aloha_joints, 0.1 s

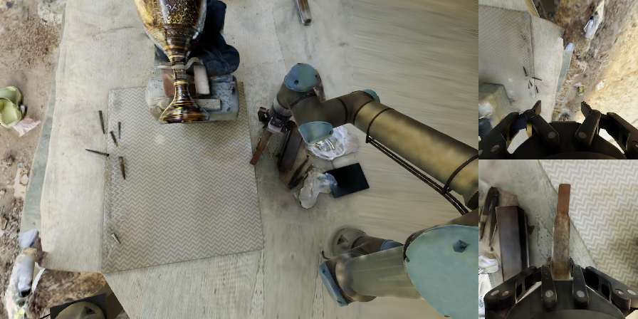R joints 96 -71 110 -127 -89 44, 512 -275 49, -5 3 -100, 60 80 0, 40. L joints 74 -126 113 -104 -82 -14, 375 542 409, 47 2 -88, 0 100 2, 88. Camera 267 -7 820, 18 -15 -97, -22 -97 11
[1.283, -2.202, 1.967, -1.813, -1.431, -0.240, 1.00, 1.681, -1.234, 1.915, -2.213, -1.548, 0.770, 0.46]

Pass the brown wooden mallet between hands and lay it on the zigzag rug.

[1.283, -2.202, 1.967, -1.813, -1.431, -0.240, 1.00, 1.681, -1.260, 1.904, -2.181, -1.548, 0.770, 0.00]
